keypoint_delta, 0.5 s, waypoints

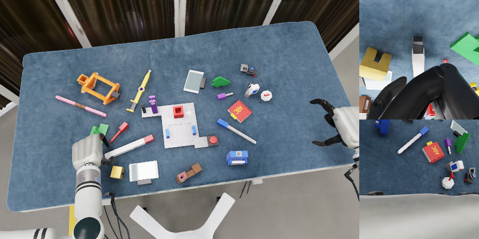R 391 626 228, -60 75 26, -11 -41 91, 105, tips -25 69 133, -32 161 134, -30 86 77, -42 86 60, -61 81 54. L -221 715 165, 46 86 21, -39 -2 92, 34, tips 11 92 115, 33 120 142, 31 83 84, 45 84 67, 61 81 58. Camera 760, 0 93 36, 100 0 0

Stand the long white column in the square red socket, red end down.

L523535510497503494495502502
